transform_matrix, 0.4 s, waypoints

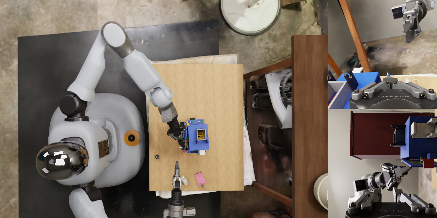R 417 -122 326, 13 99 0, 0 0 -100, 22. L 460 -56 269, 27 -86 -43, -95 -17 -25, 0. Camera 343 132 1992, 2 1 -100, 99 -12 2
right matrix: 0.991 -0.001 0.135 0.417 -0.135 0.001 0.991 -0.122 -0.002 -1.000 0.001 0.326; gripper: 0.022
left matrix: -0.139 -0.953 0.271 0.460 -0.478 -0.175 -0.861 -0.056 0.867 -0.249 -0.431 0.269; gripper: 0.000

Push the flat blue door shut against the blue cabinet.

right matrix: 0.991 -0.001 0.134 0.416 -0.134 0.002 0.991 -0.122 -0.001 -1.000 0.002 0.326
left matrix: -0.112 -0.940 0.323 0.471 -0.485 -0.232 -0.843 -0.061 0.867 -0.251 -0.430 0.267
